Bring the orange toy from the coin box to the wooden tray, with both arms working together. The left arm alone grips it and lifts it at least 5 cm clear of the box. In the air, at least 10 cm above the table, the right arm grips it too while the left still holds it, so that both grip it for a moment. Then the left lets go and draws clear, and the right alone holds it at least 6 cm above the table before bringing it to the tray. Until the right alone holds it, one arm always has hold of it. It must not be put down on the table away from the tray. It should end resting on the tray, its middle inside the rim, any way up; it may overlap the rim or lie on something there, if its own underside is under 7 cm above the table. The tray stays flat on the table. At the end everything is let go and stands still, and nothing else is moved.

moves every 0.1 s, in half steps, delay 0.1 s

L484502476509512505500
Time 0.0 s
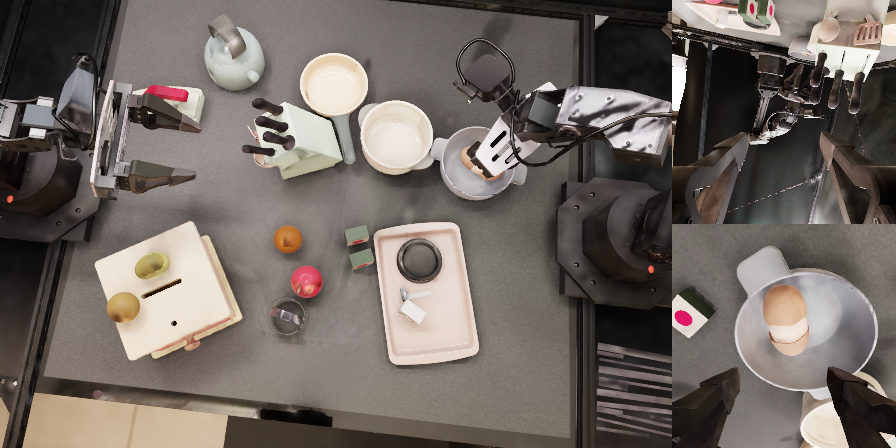C577 R559697327486597522429506430063 L455667312598520497499517598063

L468504451520526508500
L451506426530542512500
L444508414536550516500
L444506414538554520500
L449496416537554518500
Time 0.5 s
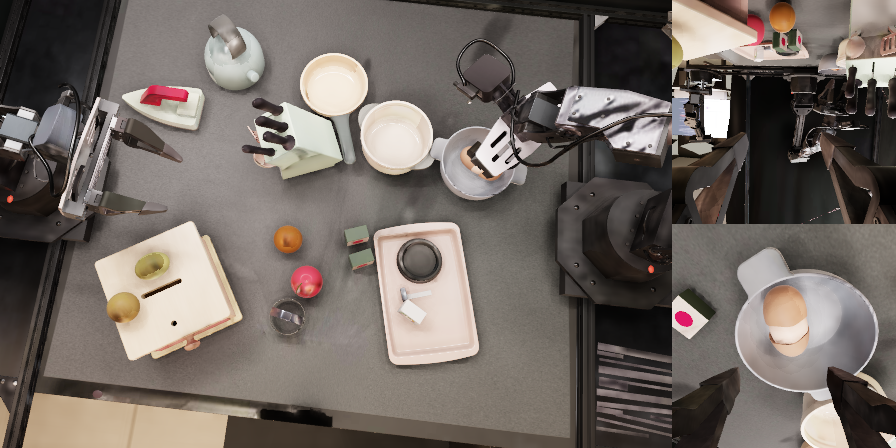C577 R559697327487597522429506430063 L445670298591534475527498596063

L452496423536554520500
L454496427534554521500
L459498431532552525500
L461500432531552527500
L463502436532550529500
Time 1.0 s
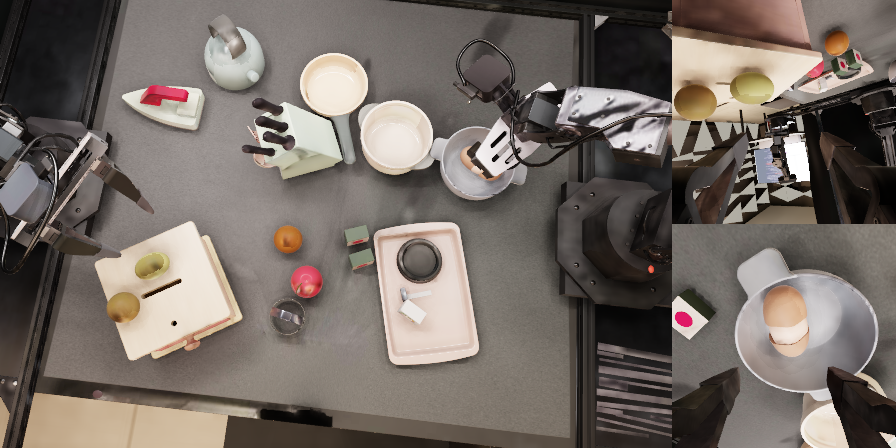C577 R559697327487597522429506430063 L434672283567558455566481573063

L464504437532550531500
L465506439533550533500
L468508442533550533500
L475516448531546534500
L481522451531544536500
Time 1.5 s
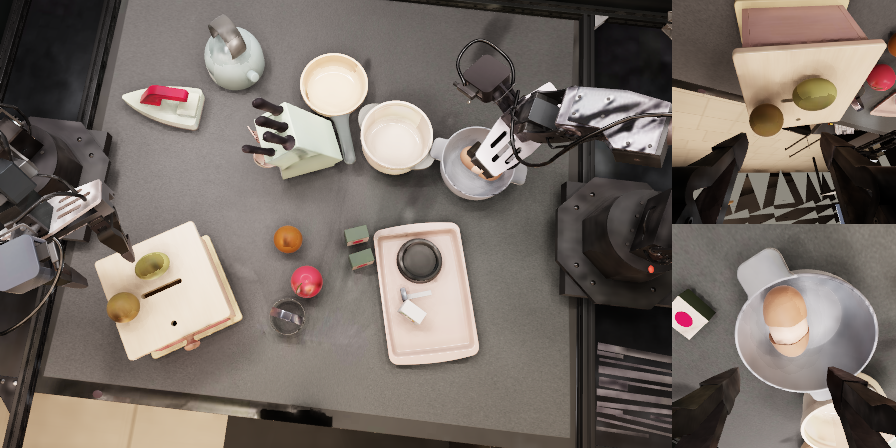C577 R559697327487597522429506430063 L426675273534582454590485541063

L492512469518526525500
L499498483506510513500
L502490490
L503488492
L506486493
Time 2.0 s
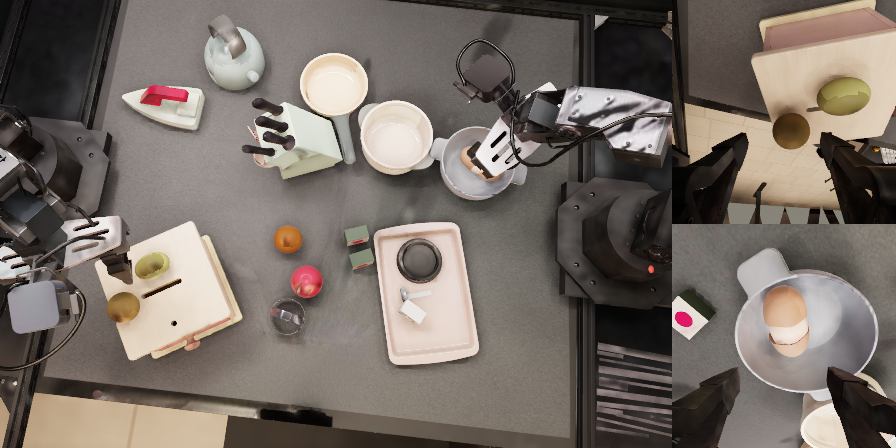C577 R559697327487597522429506430063 L424679269515591461596496527063

L504488494
L502492495
L501494497
L501496497
hold
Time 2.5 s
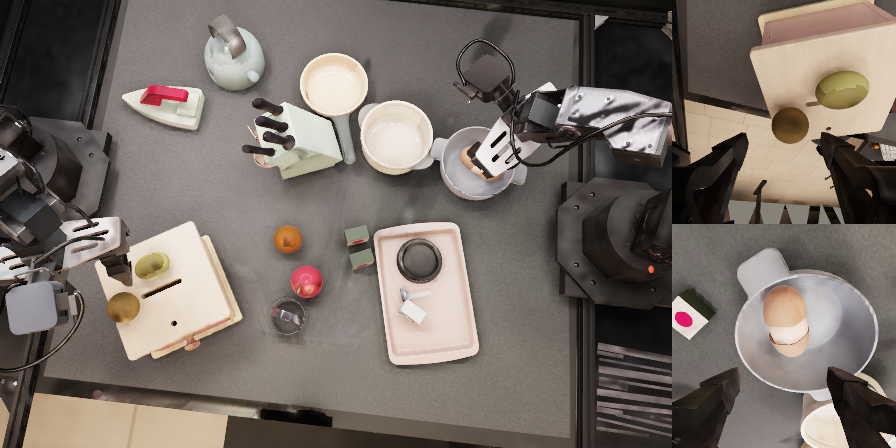C577 R559697327487597522429506430063 L425677268515590460596495526063

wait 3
L506520490503500496500
L515540480506500493500
L515554480509500491500
L508558485510500493500
L505550491509500496500
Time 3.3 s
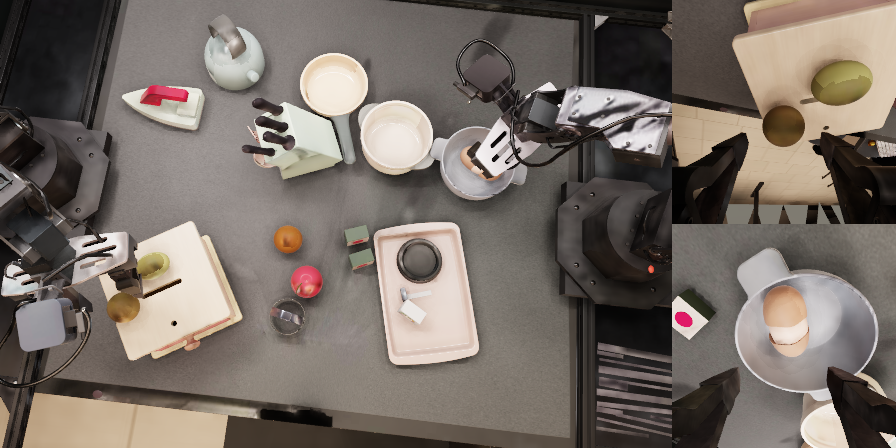C577 R559697327487597522429506430063 L428683264521590462596489526063

L502542495507500497500
L498530501504500500460
L497518504503500501460
L495514509503498501460
L495514509503498501461
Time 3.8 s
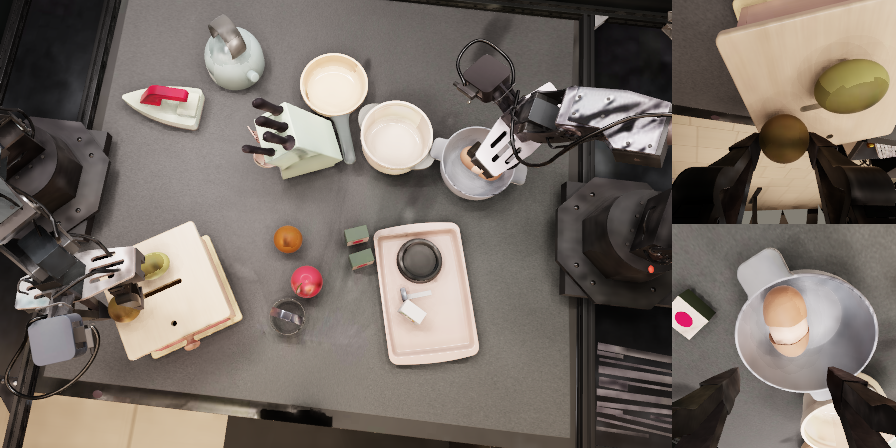C577 R559697327487597522429506430063 L429687262522590463596487526039

L494514510503500501462
L492514511504500503462
L494512510
L495510509
L496508506
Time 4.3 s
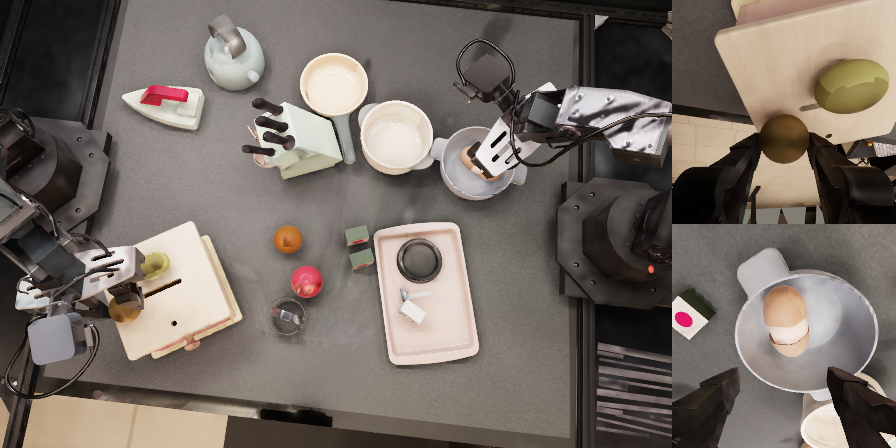C577 R559697327487597522429506430063 L429687262523590463596486526038

L496508506
L496508506
L496508506
L496508506
L496508506
L495508504
L496508506
L496508506
L496508506
L496508506
R496472495496502502500 L496478506
R490444489495506504500 L498446505
R463410473485516516500 L515422504490492489490
R441392455474526525500 L541398494472482473490
R419390432467534533500 L572410497461468463490
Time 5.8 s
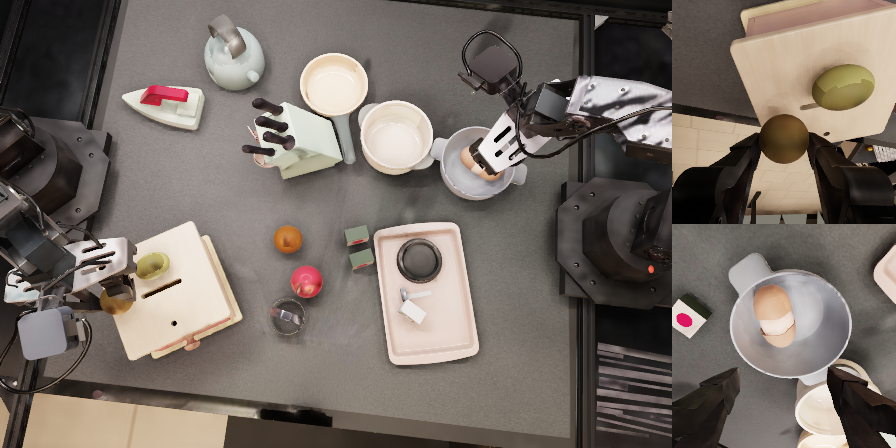C577 R555686322483598514422496437063 L429680264526589463594485529038

R405394417464538537500 L594426502454458460490
R396406406462536536500 L613450509454450460490
R389414402463536538500 L621460513454448460490
R387426401462536536500 L632470517455450461490
R381432399463536538500 L637476517456452463490
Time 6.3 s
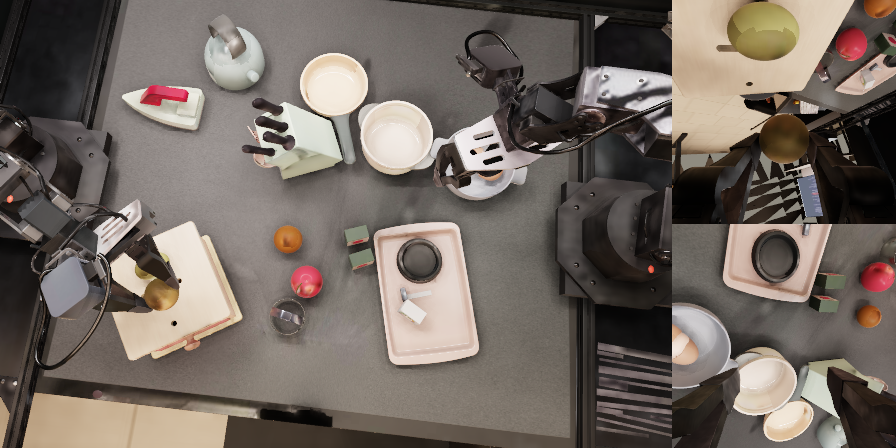C577 R537670304463593497412464468063 L449671266560566454574477564038

R379440398463536538500 L640478520455456466490
R377444399463536538500 L637478519456460468490
R376454402464534537500 L634478521455464470490
R375460404467534538500 L630476522453466471490
R392474425474528534500 L611466516460476472490
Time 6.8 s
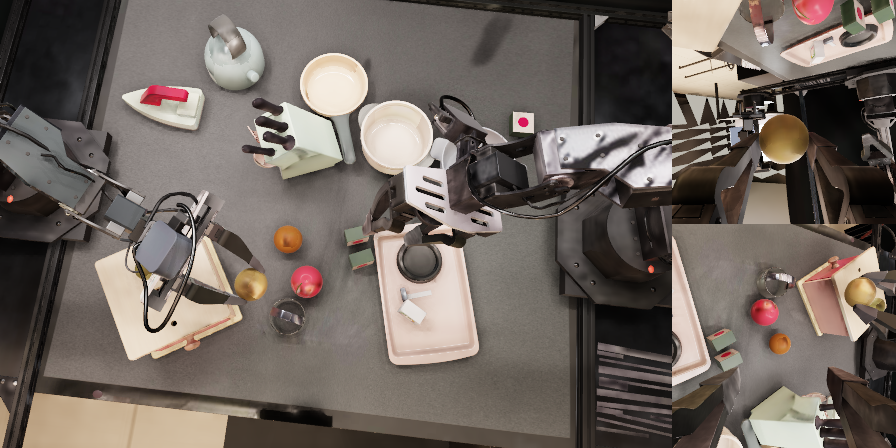C577 R509661280437576487423439516063 L480673270585536462543494590038

R410488445481520529500 L589466511469484477490
R443490474491510518500 L555464503481492483490
R470486492499502512500 L531466501491498486490
R487480500502500508500 L519464498495500489490
R491480500 L515466499496500491490
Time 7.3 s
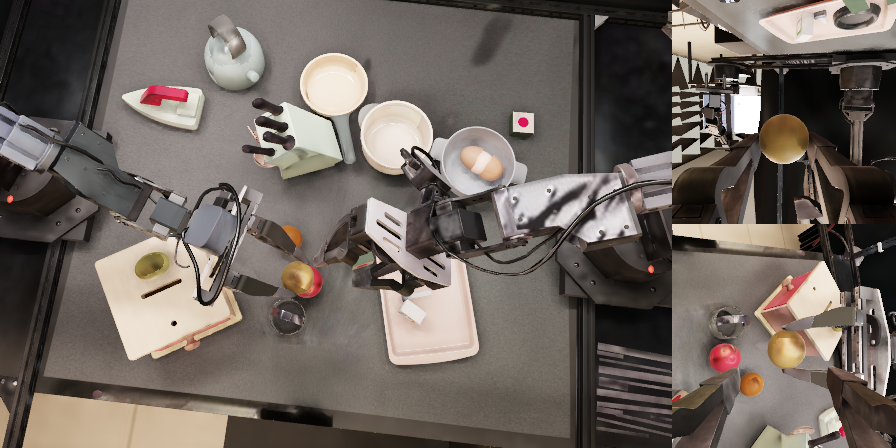C577 R499662273428568487431433529063 L489672271590525464537502593038

R493482499 L514466498498498490490
R493482499 L513468498498498490490
R494484501 L509474500497500493490
R496488502 L505482497
R498494501 L504486498
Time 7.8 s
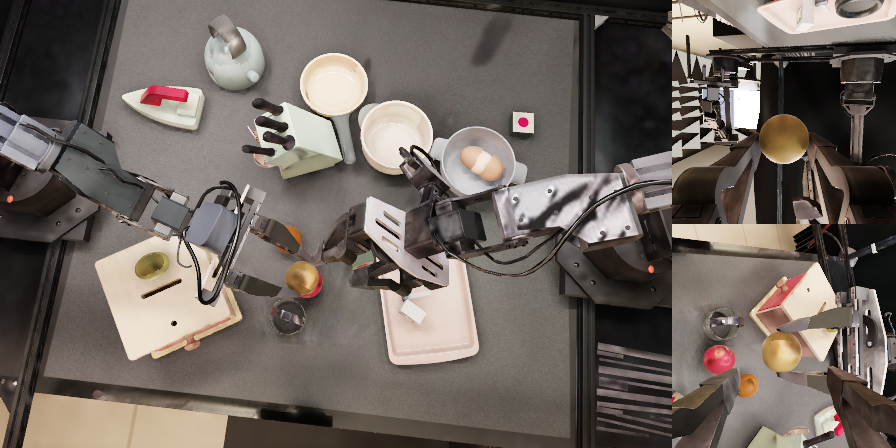C577 R498660273427567487432432528063 L491669271591522464537502593038

R498494501 L501490502
R498496501 L501496502
L501498502
L501498502
hold
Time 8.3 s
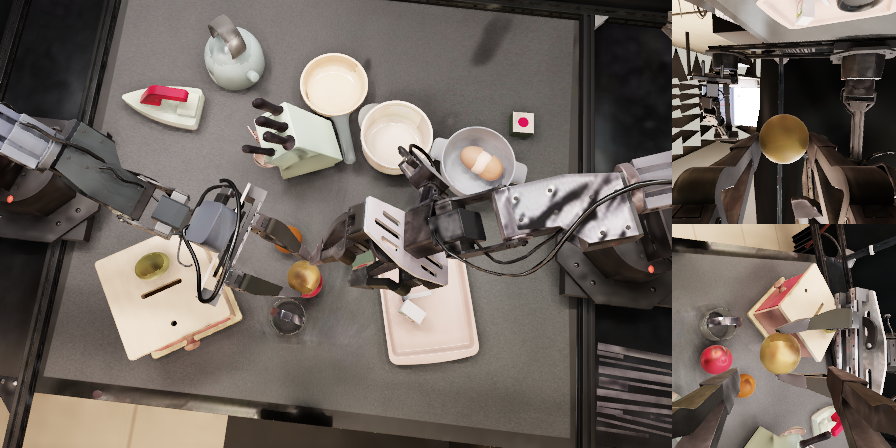C577 R498660273427567487433431528063 L491668271591521464537502593038

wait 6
R483520497
R466538494
R457552494501498497500
R455554493
R463542496
R469534499
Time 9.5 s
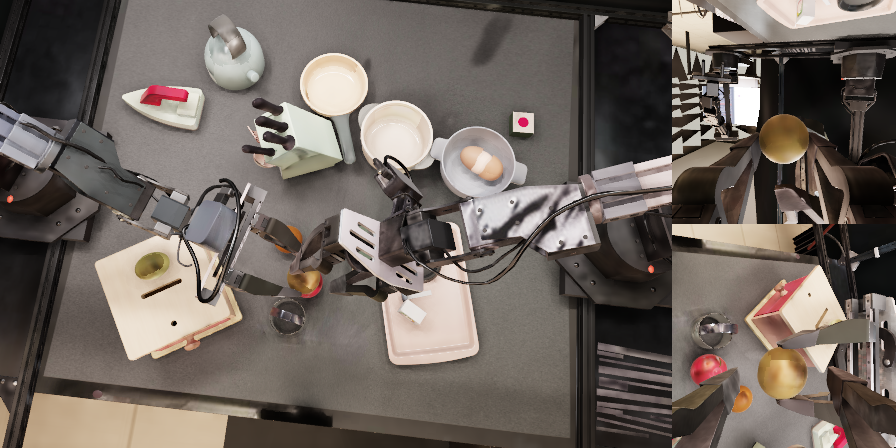C577 R490667271427567486433431527063 L491668271591521464537502593038

R481522502499502498460
R491514504499502498460
R496508506501502497460
R497506508499502498462
R497506508499502498463
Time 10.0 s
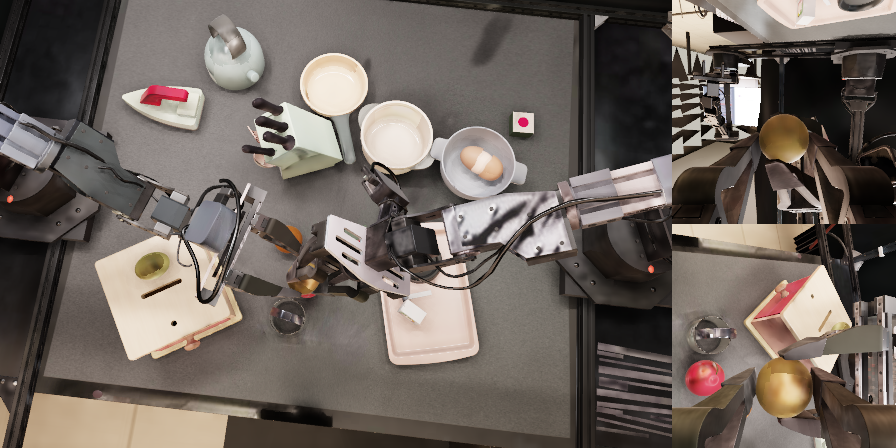C577 R489669270427567486432431527038 L491668271591521464537502593038

R498508505501502497463
R497504504
R498504505
R498504505
R498504505
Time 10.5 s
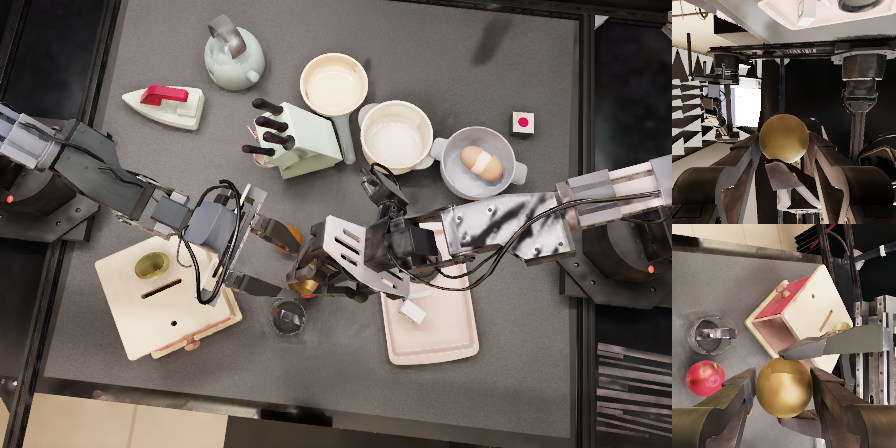C577 R488669270427567486432432527037 L491668271591521463537502593038

R498504505
R500504504
R498504505
R498504505
R500504504
R500506504
R498504505
R498502505
R498504505
R498504505
R500504504
R498504505 L501498502500498500526
R500504504 L501498502500498500526
R499504507 L500498500502500499521
L499500498502502499504
hold
R501496497
